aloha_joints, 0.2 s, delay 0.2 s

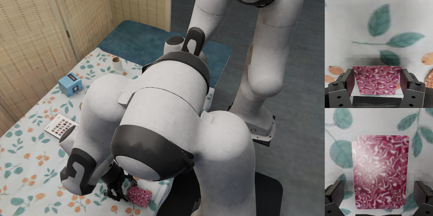R joints 14 6 -11 -166 11 172 -14, 340 -247 18, 0 1 -100, -63 -78 -1, 79. L joints 18 15 -16 -145 6 125 -51, 304 250 29, -56 1 -83, 1 -100 -2, 52. Camera 69 491 926, 25 -56 -79, -92 -40 0
[0.306, 0.268, -0.286, -2.525, 0.100, 2.186, -0.887, 0.62, 0.248, 0.106, -0.189, -2.890, 0.193, 2.994, -0.240, 0.93]

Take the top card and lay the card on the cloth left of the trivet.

[0.310, 0.297, -0.281, -2.501, 0.118, 2.182, -0.875, 0.49, 0.239, 0.124, -0.183, -2.877, 0.200, 3.002, -0.256, 0.93]
